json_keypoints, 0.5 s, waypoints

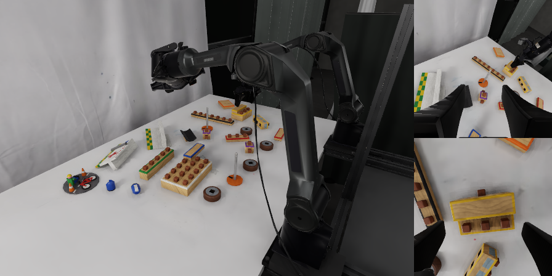R 455 -342 82, 23 5 -97, -22 -97 -10, 99. L 470 97 275, 42 -80 -42, -76 -56 32, 48. Camera -47 715 497, 50 -73 -47, -83 -56 0
{"right": {"points": [426.3, -347.9, 198.1, 467.9, -284.3, 87.8, 441.1, -399.9, 75.5]}, "left": {"points": [419.4, 193.8, 325.4, 443.8, 78.1, 285.8, 495.9, 116.7, 264.1]}}

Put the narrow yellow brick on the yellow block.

{"right": {"points": [378.1, -372.0, 189.6, 443.4, -300.0, 97.1, 359.9, -375.9, 56.8]}, "left": {"points": [419.4, 193.8, 325.4, 443.3, 77.7, 286.1, 496.2, 116.7, 264.0]}}
